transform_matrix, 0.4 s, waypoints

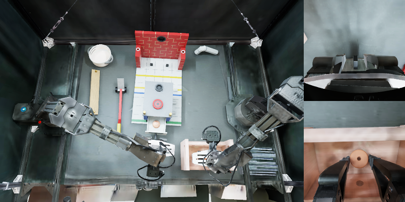R -200 -235 37, 24 -2 -97, -1 -100 2, 35. L -131 -12 74, 38 -2 -93, 9 100 2, 34. Camera -256 16 965, 33 -1 -95, -1 -100 1
right matrix: 0.972 -0.011 0.235 -0.200 -0.007 -1.000 -0.019 -0.235 0.236 0.017 -0.972 0.037; gripper: 0.035
left matrix: -0.923 0.087 0.376 -0.131 0.087 0.996 -0.018 -0.012 -0.376 0.016 -0.927 0.074; gripper: 0.034

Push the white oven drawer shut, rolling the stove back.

right matrix: 0.968 -0.013 0.250 -0.197 -0.006 -1.000 -0.030 -0.238 0.250 0.028 -0.968 0.034; gripper: 0.000
left matrix: -0.926 0.089 0.368 -0.080 0.077 0.996 -0.048 -0.017 -0.371 -0.016 -0.929 0.087
